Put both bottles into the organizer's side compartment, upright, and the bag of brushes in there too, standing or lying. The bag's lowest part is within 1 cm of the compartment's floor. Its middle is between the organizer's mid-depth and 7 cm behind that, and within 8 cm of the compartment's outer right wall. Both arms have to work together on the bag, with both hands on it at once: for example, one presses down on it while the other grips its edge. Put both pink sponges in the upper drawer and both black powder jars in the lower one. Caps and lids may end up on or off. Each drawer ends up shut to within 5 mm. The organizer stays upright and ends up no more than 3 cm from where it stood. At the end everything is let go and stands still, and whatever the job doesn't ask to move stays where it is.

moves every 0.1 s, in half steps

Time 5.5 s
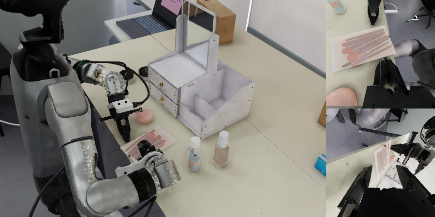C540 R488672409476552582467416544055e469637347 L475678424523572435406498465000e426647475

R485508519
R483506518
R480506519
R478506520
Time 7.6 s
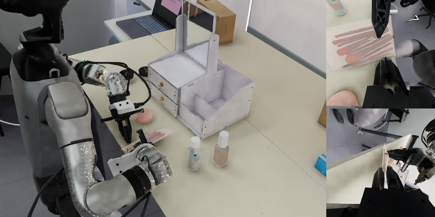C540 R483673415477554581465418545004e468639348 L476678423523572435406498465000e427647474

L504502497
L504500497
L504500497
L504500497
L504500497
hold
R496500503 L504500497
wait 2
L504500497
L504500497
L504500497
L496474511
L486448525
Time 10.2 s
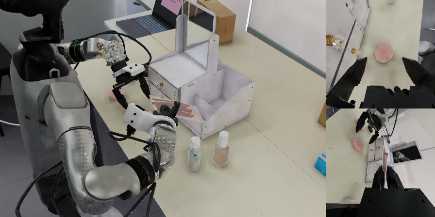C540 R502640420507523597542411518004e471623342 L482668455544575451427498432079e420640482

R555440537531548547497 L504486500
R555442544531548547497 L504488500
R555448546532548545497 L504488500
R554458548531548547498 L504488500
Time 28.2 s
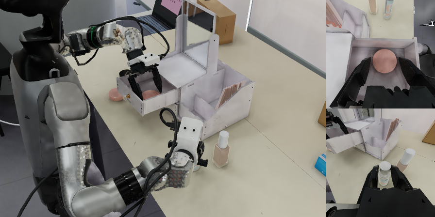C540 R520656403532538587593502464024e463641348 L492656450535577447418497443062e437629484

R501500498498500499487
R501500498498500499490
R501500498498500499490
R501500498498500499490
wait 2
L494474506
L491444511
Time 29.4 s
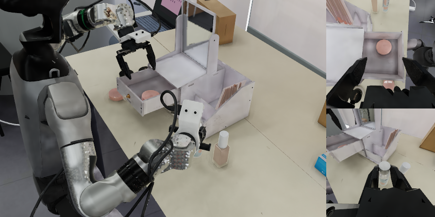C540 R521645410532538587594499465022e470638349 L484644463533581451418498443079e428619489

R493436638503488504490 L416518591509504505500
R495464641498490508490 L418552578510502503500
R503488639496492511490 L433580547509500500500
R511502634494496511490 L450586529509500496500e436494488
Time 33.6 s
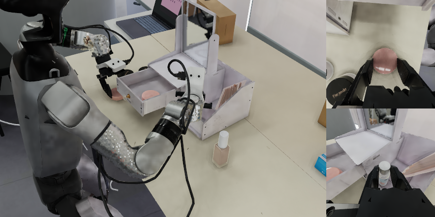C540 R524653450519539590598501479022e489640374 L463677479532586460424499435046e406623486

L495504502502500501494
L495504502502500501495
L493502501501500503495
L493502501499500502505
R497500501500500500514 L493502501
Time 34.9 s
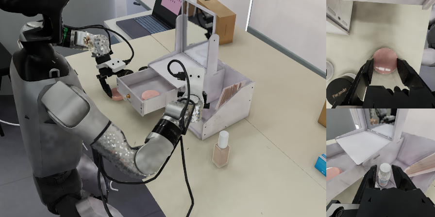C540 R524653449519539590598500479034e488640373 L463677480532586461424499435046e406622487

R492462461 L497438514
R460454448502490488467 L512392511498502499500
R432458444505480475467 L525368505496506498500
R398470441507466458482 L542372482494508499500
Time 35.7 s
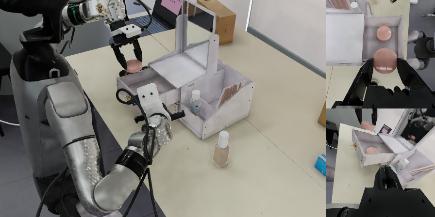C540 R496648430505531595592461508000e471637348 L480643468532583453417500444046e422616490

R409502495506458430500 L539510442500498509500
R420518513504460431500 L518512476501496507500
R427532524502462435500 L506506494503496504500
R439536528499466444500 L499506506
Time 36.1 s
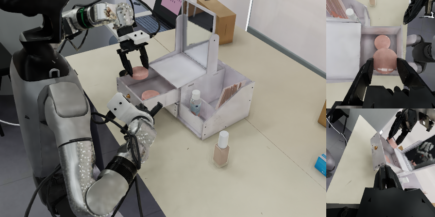C540 R485650431496528596567430523000e467638347 L484645462529583453417497444046e430617489

R451536528498472453500 L500502504
R469526515497484476500 L500502504e495490502
R482516504498492492500 L500502504e495490502
R491508500
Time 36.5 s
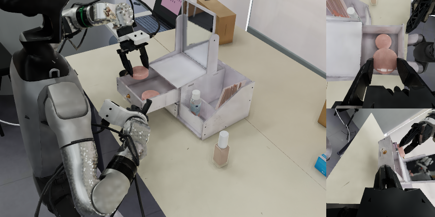C540 R480654435490530595547417531000e468641349 L484645462529584455417498444046e429616490

R494504499e492506502
R496504500
R496504498
R496506498
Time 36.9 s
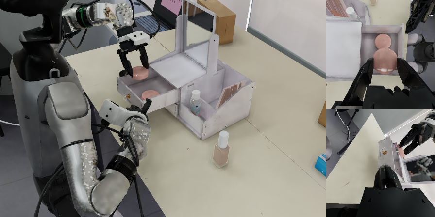C540 R479654435490530595547417531000e467641350 L484645462529584454417498444046e429616490

R496504498
R496504498
R495504497
R495504497
R494504499
R494504499
R494504499
R494504499
R494504499
R494504499
R494504499
R496502500
hold
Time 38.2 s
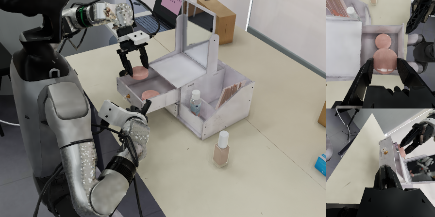C540 R479654435490531595547418532000e467641349 L484645462529584455418498443046e429616490

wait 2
L502518501504502502500
L503534499507506504500
L503548499507506504500
L504552502
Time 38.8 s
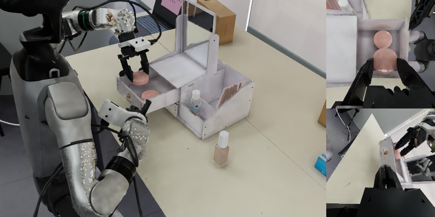C540 R479654435490531595548418532000e467641350 L484651462526586455416497445046e430618489

L502548501
L504544500
L504526500
L504512500
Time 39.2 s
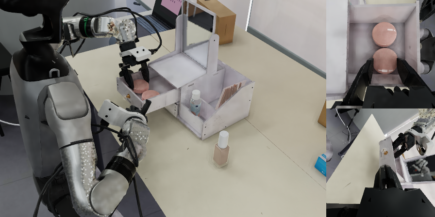C540 R479654435490531595548418532000e467641349 L484657462526586456416497445046e429621489

L503502499501500498517
L501502498501500498517
L501502498501500498510
hold
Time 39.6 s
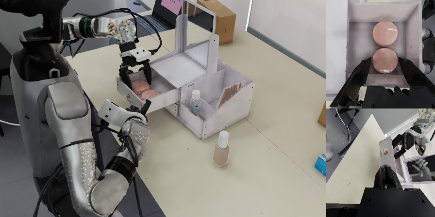C540 R479654435490531595548418532000e467641349 L484658463527586456417498445061e429621489

hold
hold
hold
hold
L500470500
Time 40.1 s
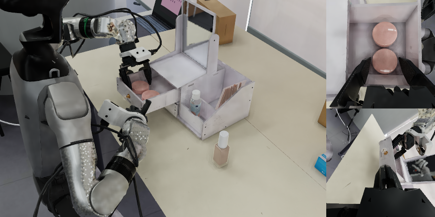C540 R479654435490531595548418532000e467641349 L484657462527586456417498445062e429620489

L500442500
L493424526501494503518
L482428549502488505518
R514502508496494498500 L473462590503476506509
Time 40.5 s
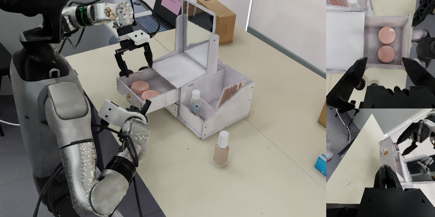C540 R479654435489531595548418532000e468641350 L483645469529587461419500441079e427614490

R529504518493488496500 L466494616503468506500
R547506531492488498500 L465536622505468507500
R557510534495494502500 L467562617506472506500
R569510540 L470576604507476504500
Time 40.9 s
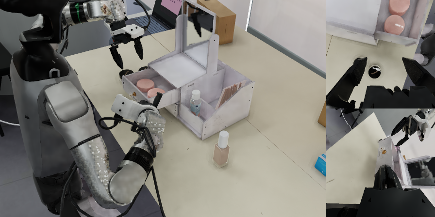C540 R487654441484533593544418537000e477642357 L475653489530590467432496427079e419614490

R576512544 L471578598508478502500
R579510544 L477562579508484502500
R577510543 L482548561505488503500
R561508529 L491526534504494502500
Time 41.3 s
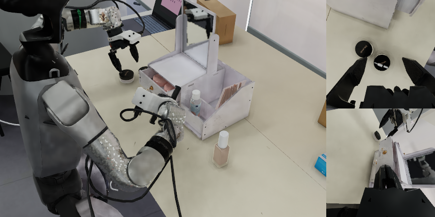C540 R499655449483534593544419538000e484643368 L472664501532591473439498421079e418617490

R547506522 L492514518
R535502515 L494504506
R532496516 L495502504
R531496515 L495502504
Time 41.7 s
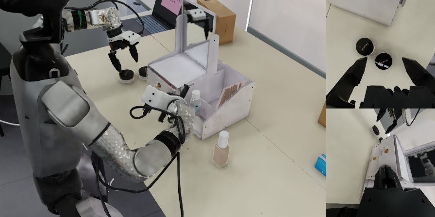C540 R504657452483535592545419539000e487642373 L472664502532591474439499421079e418618490

R532494516 L495502504
R524494511 L496502503
R516494504 L496502503
R508492502 L496502503
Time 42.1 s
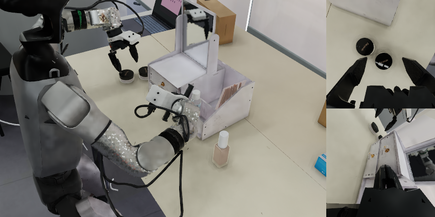C540 R507658454483535592545420539000e488641375 L472664502532591474439499421079e418618490

R507488504 L495502504
R485488490 L496502503
R463488475503500495500 L496502503
R449500476503490474536 L496502503
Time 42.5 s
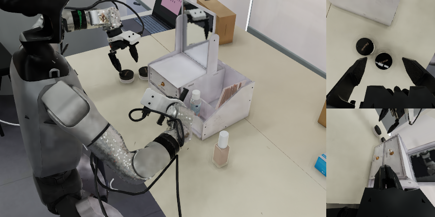C540 R502659450483536592545420540006e486642372 L472664502532591474439499421079e418618490

R448512487504480456536 L495502504
R463524500500474443525 L496502503e499488502
R476530510498472437506 L496502503e499488502
R496526523496474436500 L495502502
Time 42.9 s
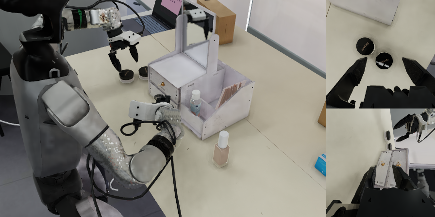C540 R495663450481541589512411544036e485643370 L472665502531592475439499421079e418617490

R509522530494476437500 L495502502
R518518526492482448500 L496498503
R520514522492486457500 L496498503
R516508513496494475500 L495498504
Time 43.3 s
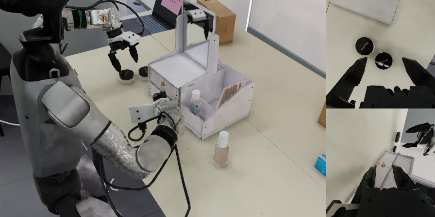C540 R496666455483550585481414547036e488642375 L472665502531591475439499421079e418617490

R512500507499498486500 L495498504
R510496503 L496498503
R510494503 L496498503
R507492504 L496500503
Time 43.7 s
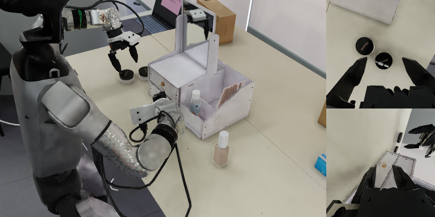C540 R496667455484551584478415547036e488641376 L471665502531592475439499421079e418617490

R507492504 L498498504
R508492502 L496500503
R508492502 L496498503
R510492503 L496498503
R510492503 L496498503
R510492503 L496498503
R510492503 L496498503
R510494503 L496498503
R510494503 L496498503
R508494502 L496498503
R507492504
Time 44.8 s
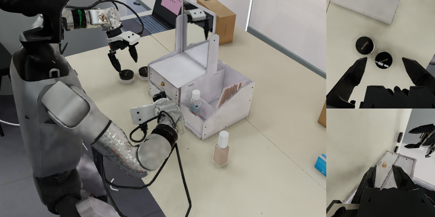C540 R496667455484551584477415547036e488641376 L471665502531592475439499420079e418616490

R507492504
R507492504
R507492504
R507492504
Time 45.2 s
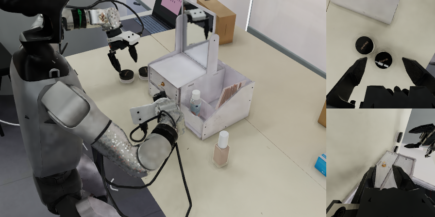C540 R496667455484551585477415547036e488641376 L471665502531591474440498420079e418616490

R506494501
R504496500
hold
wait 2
R503506515498500499500 L498520504498498499500
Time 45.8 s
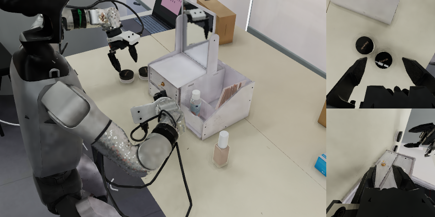C540 R497666456485551585477415547036e489641377 L471665503531591475440499420079e418617490

R503514531496502500500 L494538506499496497500
R503524536 L493550505
R501528530 L495548502497498496500
R501526528 L499544502
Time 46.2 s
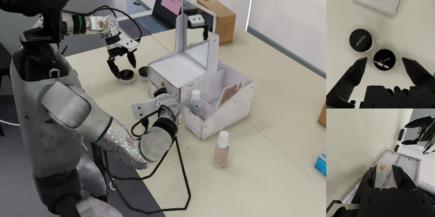C540 R497669462485552584477415548036e489642382 L470673504533591475442499419079e417620490

R499522527 L497542501
R498516515 L497528501
R499510506 L497516501
R499504502498500499472 L498508499501502503463
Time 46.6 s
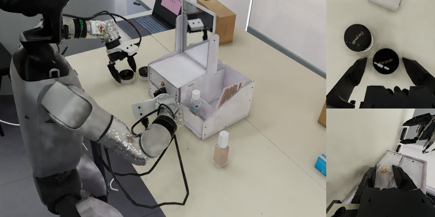C540 R497671464486552584477416549029e489642385 L470676504534590474442498419072e418622489

R499502502498500499472 L496506498501502503463
R497502501500500500485 L498504499501502503477
R497500501500498500491 L498504499502502501491
R497500501500498500491 L498504499502500501491
R497500501500498500491 L498504499500500500491
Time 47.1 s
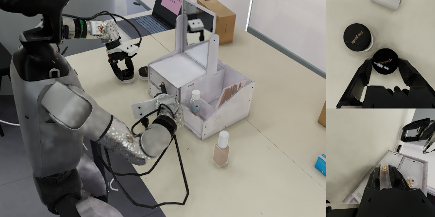C540 R497671464486553584477416549018e489642385 L470676504534590474442499419052e418622489

L498504499
L498504499
R481500489 L496504498
R462500477 L496506498
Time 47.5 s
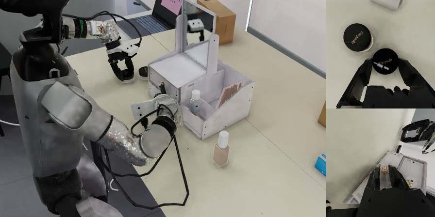C540 R496671463486553584477416549018e488643384 L470676504534590474442499419052e417621489

R442498464 L497482480500504500490
R435496457500498500490 L498458462498506499490
R429496454 L513438427492516493490
R429498454500496500490 L528434404489522487490
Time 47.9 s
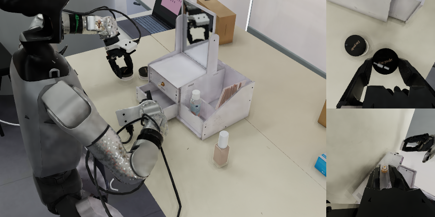C540 R485671456485552584477416549018e482647374 L470669497534590471438499422052e415617490

R429498454 L531444414490522490490
R429498454499494497490 L530450434491518491490
R435498460 L517472466496510495490
R444498465 L506490481496504498490
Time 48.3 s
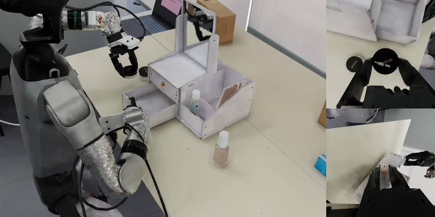C540 R474670448484552584477416548018e476649366 L474662488535587466431499427052e415615490

R463498480 L502498492
R478498490 L503498495
R488500498500496500518 L503498495
R488500498500496500518 L502498496
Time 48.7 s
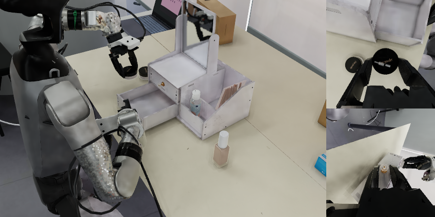C540 R472670447484553583474416548028e474649364 L474662487535587465431498427052e415615490

R490500497499498502512 L502498496
R491502495 L504498497
R493502496 L504498497
R493502496 L504498497
R492502498 L504498497
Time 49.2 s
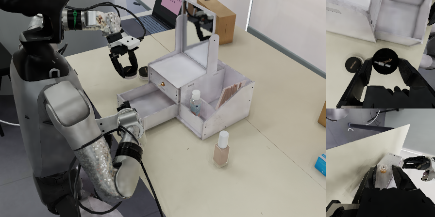C540 R472670447484553583474416548034e474648364 L474662487535587465431498427052e415615490

R494486478498504508524 L504498497
R493468459498508512524 L504498497
R517460441497524530512 L510490465499504497490
R544462433494538545500 L518482434501508498490
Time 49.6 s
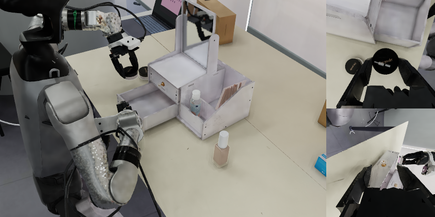C540 R474666439486554583487416552058e473645357 L475661484535587465430499428052e416616490

R562466429493546553500 L528476392500512500490
R564464430494548556500 L535476371500514500490
R565466431496548557500 L537490367501514503490
R568466430499550556500 L535504378502512505490
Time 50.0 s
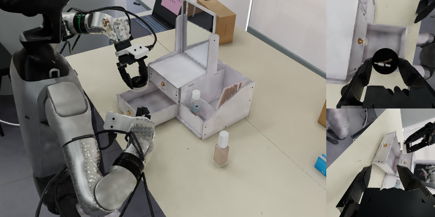C540 R485661426493555583530421554058e470635347 L484656461534585460424501436052e427619489

R574470431499552556500e477462467 L529516411505508507490
R579470432501552556500e481468476 L520522438505506507490
R585472437504550555500 L510516474504502505490
R589476437504550555500 L502510492
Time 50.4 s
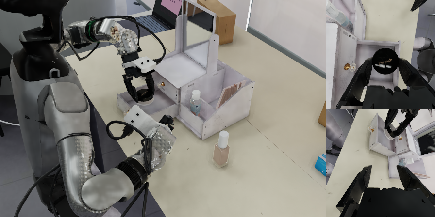C540 R499656415501553585568437539058e468630343 L488658450530587460421499439052e439623486

R594480442508550557500 L501504503
R595482443509552558500
R597482444512550557500
R597484444512550557500
